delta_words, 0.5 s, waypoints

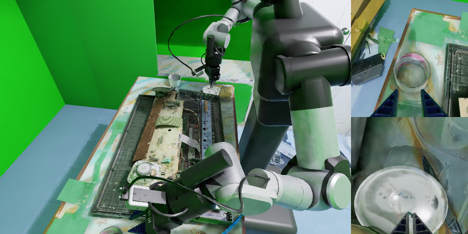R 207 661 974, -1 100 0, -27 -1 96, 6. L -109 534 185, -78 62 -8, -11 0 99, 27. Camera 702, 0 68 73, 100 0 0

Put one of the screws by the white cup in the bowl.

R right 6 down 18 near 1 tipnear 1 cw 1 tipright 1 close 6 L right 0 tipaway 0 open 1
